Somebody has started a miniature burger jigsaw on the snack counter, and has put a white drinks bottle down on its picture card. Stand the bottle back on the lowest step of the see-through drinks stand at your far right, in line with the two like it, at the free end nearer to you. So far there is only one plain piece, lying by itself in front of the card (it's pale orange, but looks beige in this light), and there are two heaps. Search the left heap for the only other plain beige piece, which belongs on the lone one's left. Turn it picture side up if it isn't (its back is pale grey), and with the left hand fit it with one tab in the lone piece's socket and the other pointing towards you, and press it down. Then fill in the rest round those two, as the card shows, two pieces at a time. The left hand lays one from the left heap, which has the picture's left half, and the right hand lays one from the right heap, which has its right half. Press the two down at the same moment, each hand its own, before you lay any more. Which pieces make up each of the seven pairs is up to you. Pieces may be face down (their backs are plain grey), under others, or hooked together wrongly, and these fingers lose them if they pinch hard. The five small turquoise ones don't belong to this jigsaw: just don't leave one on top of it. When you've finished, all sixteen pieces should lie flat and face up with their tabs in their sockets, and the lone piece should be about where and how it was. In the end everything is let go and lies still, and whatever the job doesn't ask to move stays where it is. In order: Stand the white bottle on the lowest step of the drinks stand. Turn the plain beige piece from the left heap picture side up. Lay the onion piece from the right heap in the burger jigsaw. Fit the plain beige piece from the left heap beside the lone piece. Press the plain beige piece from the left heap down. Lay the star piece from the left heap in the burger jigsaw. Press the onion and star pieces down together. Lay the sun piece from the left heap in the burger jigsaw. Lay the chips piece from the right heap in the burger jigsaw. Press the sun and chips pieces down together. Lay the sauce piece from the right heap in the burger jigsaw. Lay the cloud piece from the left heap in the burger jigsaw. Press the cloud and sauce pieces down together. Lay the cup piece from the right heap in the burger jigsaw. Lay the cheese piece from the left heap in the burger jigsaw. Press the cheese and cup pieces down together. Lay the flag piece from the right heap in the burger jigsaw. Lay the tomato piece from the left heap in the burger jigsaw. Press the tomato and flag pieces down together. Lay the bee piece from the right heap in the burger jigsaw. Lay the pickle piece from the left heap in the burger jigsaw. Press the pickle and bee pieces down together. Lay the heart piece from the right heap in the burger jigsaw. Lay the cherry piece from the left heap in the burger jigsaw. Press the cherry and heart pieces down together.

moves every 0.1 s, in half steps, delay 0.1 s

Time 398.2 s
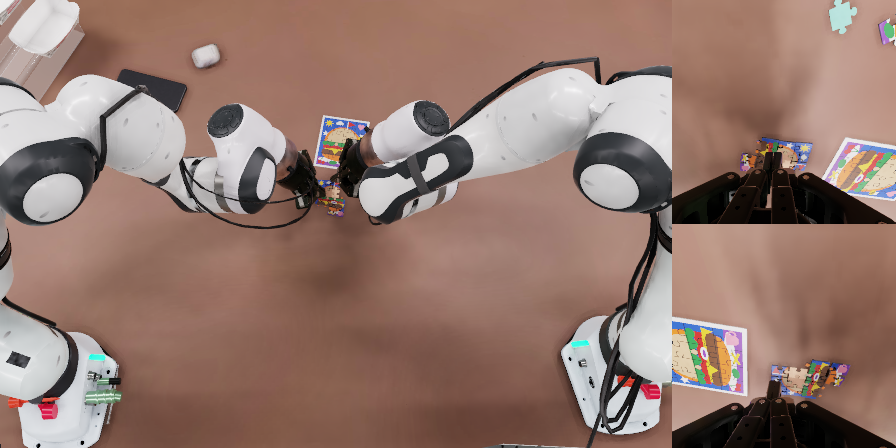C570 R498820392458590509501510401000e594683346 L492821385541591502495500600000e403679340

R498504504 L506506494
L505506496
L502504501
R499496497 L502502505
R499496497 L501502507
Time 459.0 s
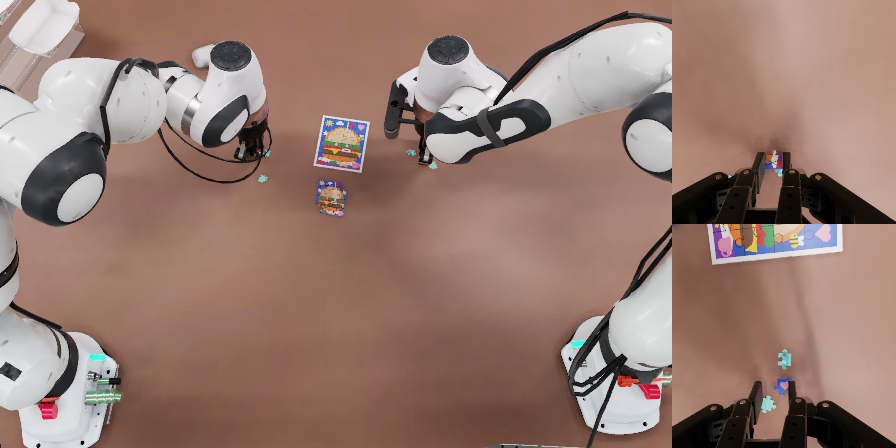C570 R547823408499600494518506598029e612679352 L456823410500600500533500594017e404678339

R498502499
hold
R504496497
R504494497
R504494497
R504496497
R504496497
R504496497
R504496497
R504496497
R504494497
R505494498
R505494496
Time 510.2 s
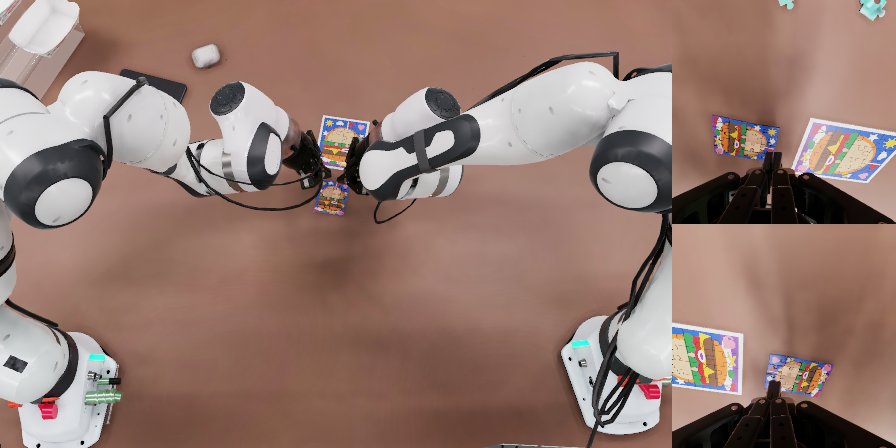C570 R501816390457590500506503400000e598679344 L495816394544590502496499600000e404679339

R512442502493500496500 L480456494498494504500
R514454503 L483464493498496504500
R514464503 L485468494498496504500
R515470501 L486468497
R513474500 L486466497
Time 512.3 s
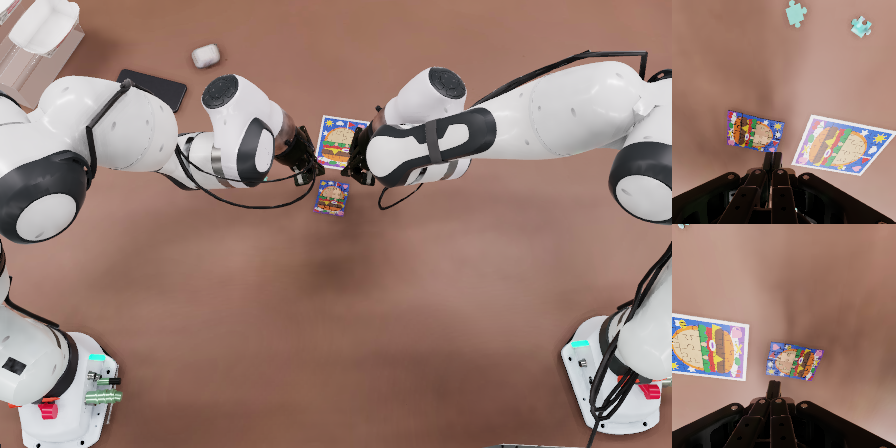C570 R503807390458591497507499400000e601674339 L491810393542591502494500600000e402674334

R495502502 L504498505
R496502500 L503498504
R496502500
R496502500
R496502500
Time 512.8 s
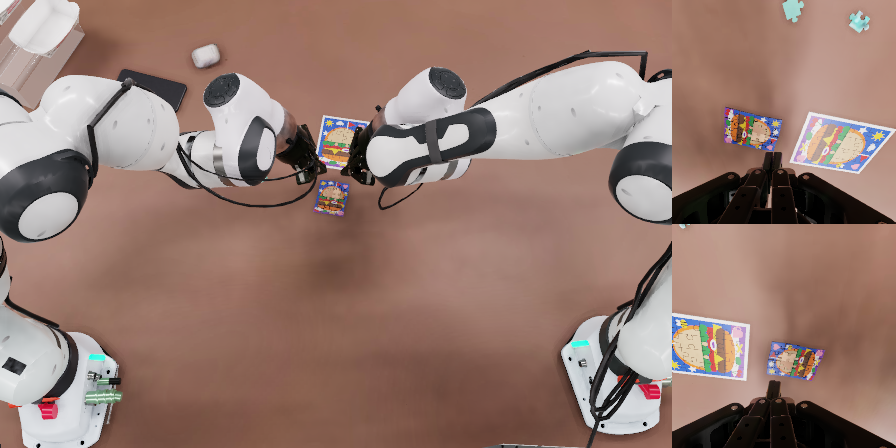C570 R503807390458591497507500400000e601674339 L492810394543590503493500600000e402674334

R496502500
R496502500
R497502501
R505494498501496498540 L491492495501504503540
R515486497502492496540 L482486491500508504540
R527476492501486494540 L469474486501512507540
R542464489500482491540 L457462479499516511540
R559450484499478488532 L443446472498520512535
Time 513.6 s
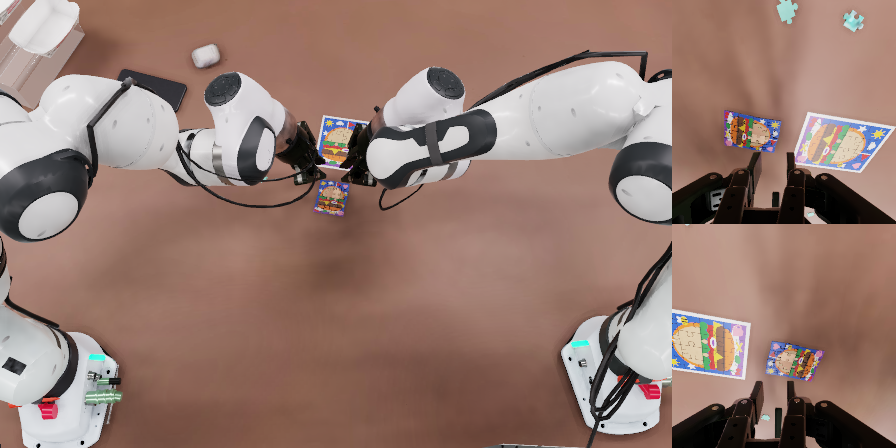C570 R504807390459591497510501401033e602673338 L492810394541591502498499600031e402674334

R571438481500476487520 L433434464498522512523
R583430476501472485507 L423426457500524513512
R593430470504470484500 L419424452500526516500
R599430467504468484500 L414424449500528516500
R600432465504468484500 L414424449502530517500
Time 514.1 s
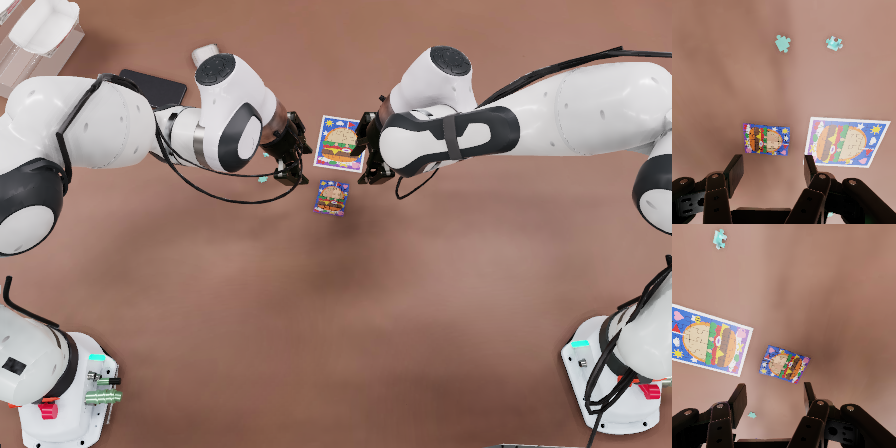C570 R511798388467594492524500403060e607668332 L483802391534594496512500599060e397668327

R600434465505468482500 L413426451503530515500
R599434467507468483500 L415426452503532515500
R597436468506468485500 L416430453504532514500
R594440469506470485500 L419432457505530512500
R589444470507472488500 L424438459505528512500
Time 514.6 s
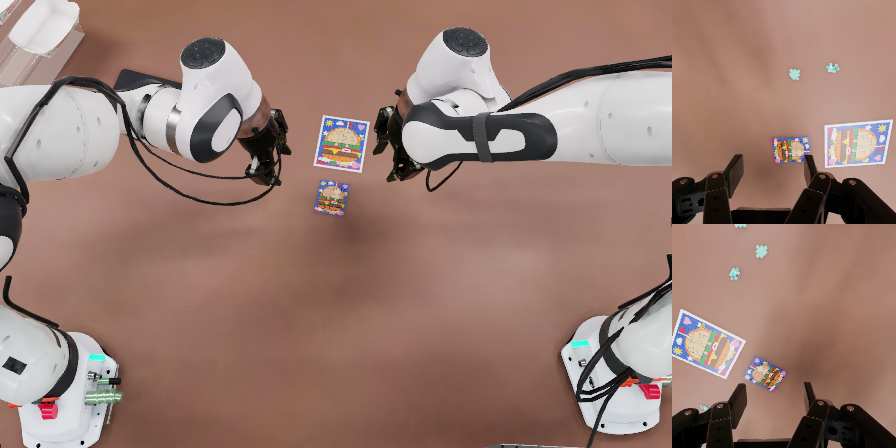C570 R523787384477597490541500409060e614662321 L472790385524597493529500596060e390661316

R583448472507474488500 L429442460504528509500
R573456473506476489500 L437448464502524508500
R568460475503480490500 L443454467503522506500
R554472479501486494500 L455466474502516505500
R544482485500490496500 L467476478501512503500
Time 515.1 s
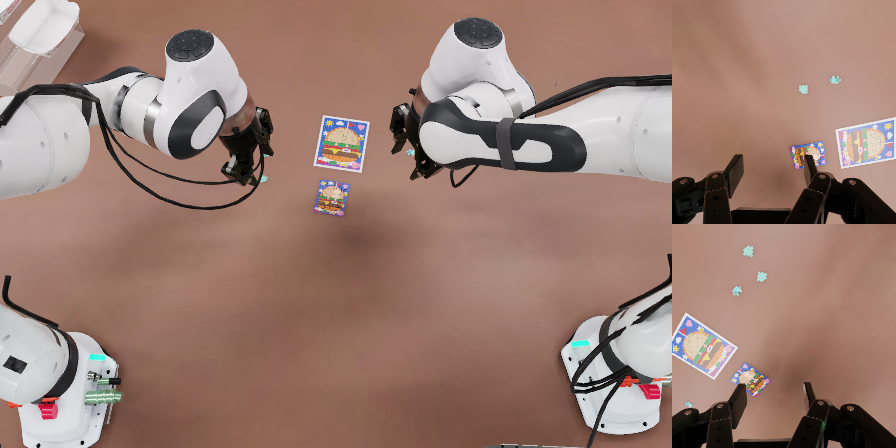C570 R532779382484598491552501415060e619660313 L463783381517598493540500592060e384658308

R538490489500492496500 L476484481500510500500
R533494488499494497500 L479488484500508500500
R531494489499494497500 L481488485500508500500
R531494489 L481486485500506500500
R525492491 L484486487
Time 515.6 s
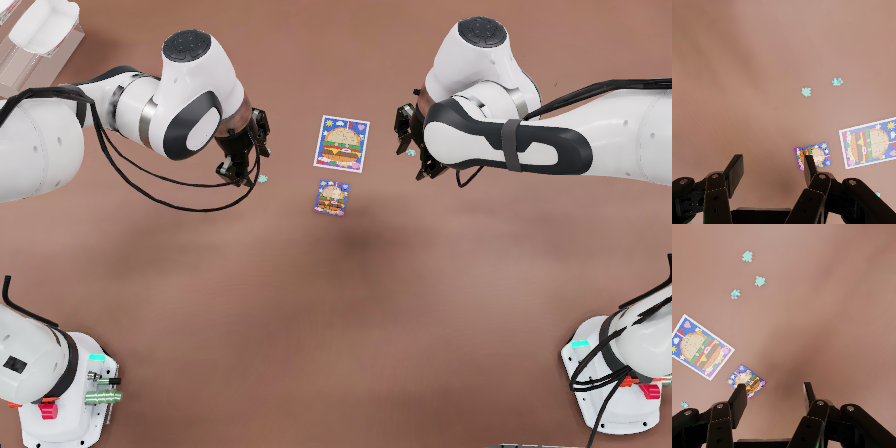C570 R534779381485598490555500416060e620659311 L462782380516598492543500590060e383657306

R517492493 L488486489
R508494493 L493490492
R502496496 L498496495
hold
R496502500 L506504501
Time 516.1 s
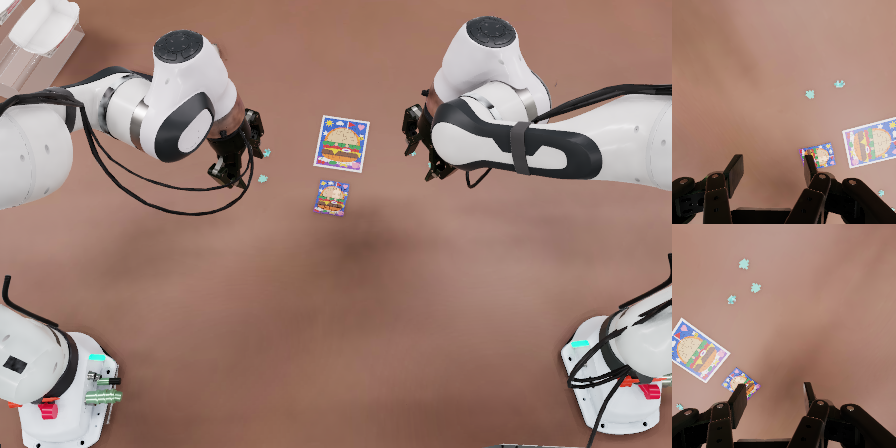C570 R538777380486599491556500417060e622659308 L459780379515599493544500590060e381657303

R493504501 L508504502
R493504501 L508504502
R493504501 L508504502
R493504501 L508504502
R493504501 L508504502
R493504501 L508504502
R493504501 L508504502
R493504501 L508504502
R493502501 L507504504
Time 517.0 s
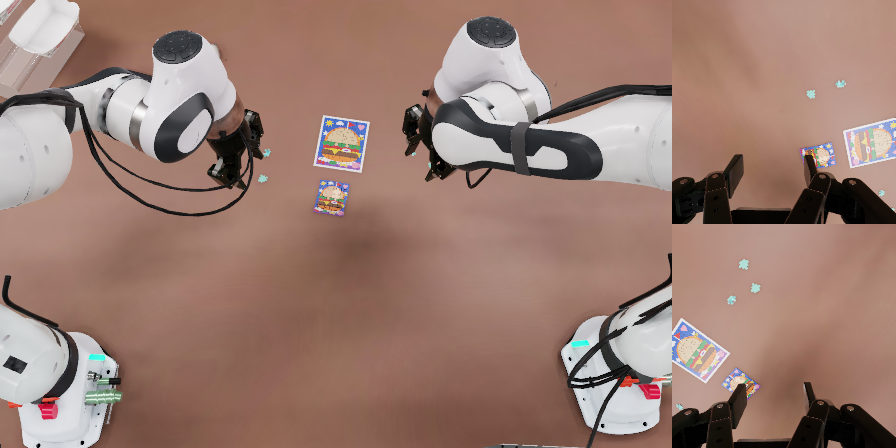C570 R538777380486599491556500417060e622659308 L459780378515599493544500590060e381657303

R493502501 L507502504
R493500501 L506500506
R492498502 L504500505
R492496502
R492496502
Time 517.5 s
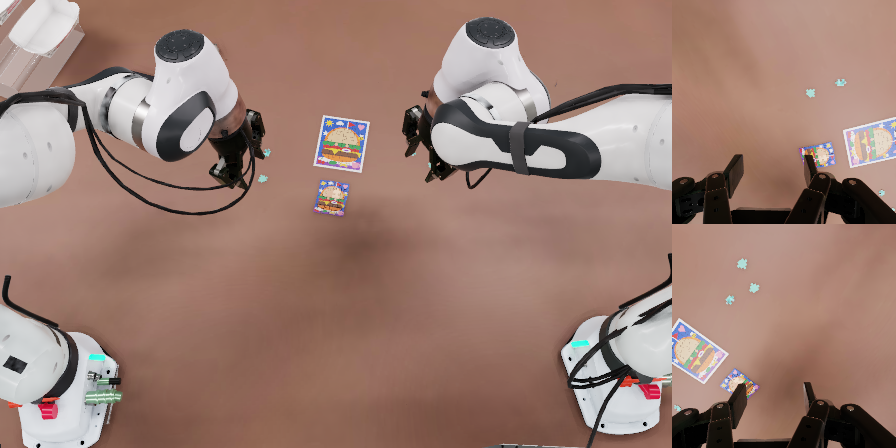C570 R538778380486599490556500417060e621659309 L460780379516598492544500590060e382657304

R495498502
hold
hold
hold
hold
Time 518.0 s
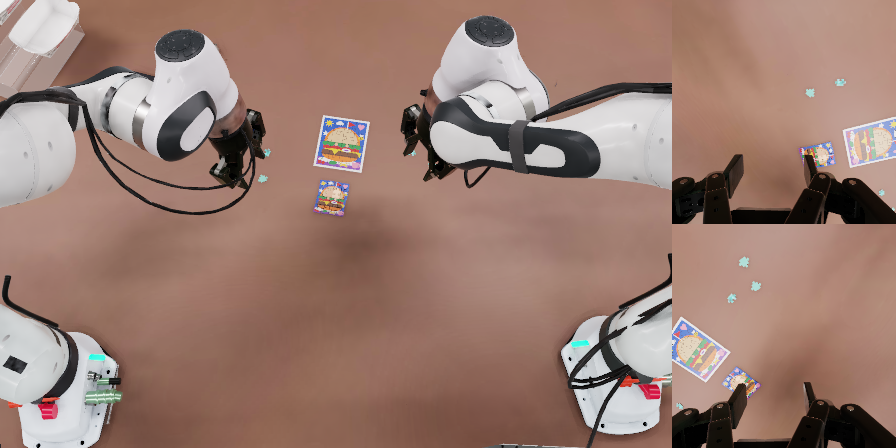C570 R537778380486598490556500417060e621659309 L460780379516598492544500590060e382657304

hold
hold
hold
hold
hold
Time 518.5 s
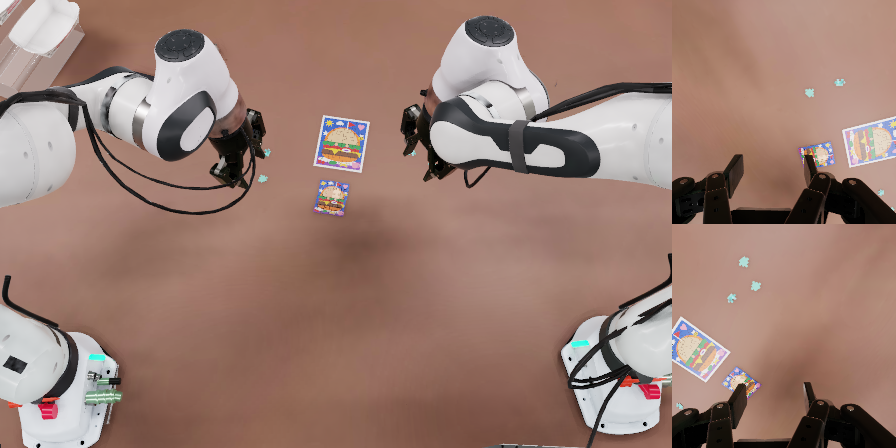C570 R537778380486598490556500417060e621659309 L460780379516598492544500590060e382657304

hold
hold
hold
hold
hold
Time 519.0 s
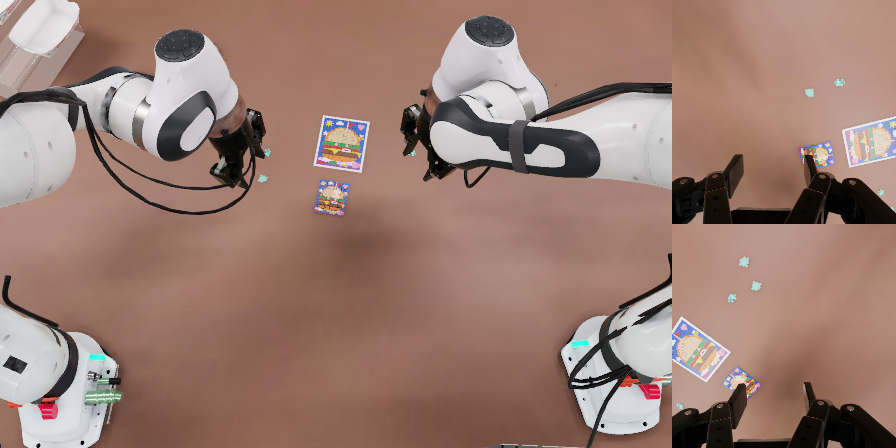C570 R537778380486598490556500417060e621659309 L460780379516598492544500590060e382657304

done
